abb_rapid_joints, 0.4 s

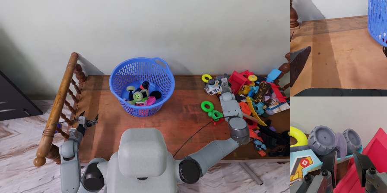R joints -146 -30 78 49 86 2 4, 741 -719 125, 87 -35 -34, -13 -85 52, 26. L joints 97 -64 -73 -133 -37 36 26, 422 354 150, 94 -21 -27, -21 -98 0, 101. Camera -100 9 1152, 55 -3 -84, -2 -100 3
T_ROB_R: MoveAbsJ [-145.7,-29.6,78.3,48.8,86.4,2.4,3.9], vmax, fine, tool0;
T_ROB_R: g_MoveTo 25.9;
T_ROB_L: MoveAbsJ [97.3,-64.2,-73.4,-133.5,-37.4,36.2,25.9], vmax, fine, tool0;
T_ROB_L: g_MoveTo 101.4;

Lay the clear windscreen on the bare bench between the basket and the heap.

T_ROB_R: MoveAbsJ [-148.0,-31.9,78.9,44.5,87.9,3.0,2.2], vmax, fine, tool0;
T_ROB_R: g_MoveTo 21.6;
